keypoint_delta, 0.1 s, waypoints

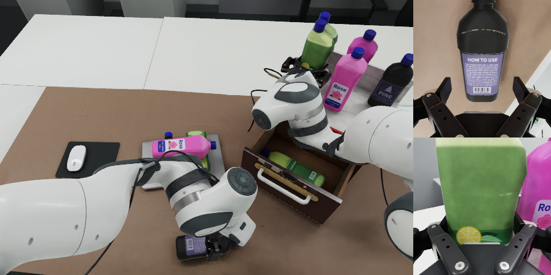R 353 606 770, 62 5 79, 79 -1 -62, 83. L -16 853 264, -25 97 -5, 15 -1 -99, 88. Camera 924, -1 80 60, 100 1 0

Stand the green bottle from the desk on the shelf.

R498496511506489490478492520 L506508499500502504503500504
